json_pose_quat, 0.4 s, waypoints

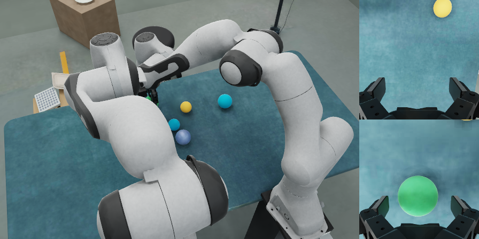R 608 85 61, -1 0 -100, -100 1 1, 85. L 327 245 309, 0 -2 -100, -100 0 0, 85. Camera -383 308 1180, 59 -21 -78, -34 -94 0
{"right": {"position": [0.608, 0.085, 0.061], "rotation": [0.003, 0.703, -0.711, -0.002], "gripper": 0.085}, "left": {"position": [0.327, 0.245, 0.309], "rotation": [0.007, 0.707, -0.707, 0.007], "gripper": 0.085}}

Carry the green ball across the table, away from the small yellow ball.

{"right": {"position": [0.611, 0.087, 0.032], "rotation": [0.000, 0.703, -0.711, -0.001], "gripper": 0.045}}
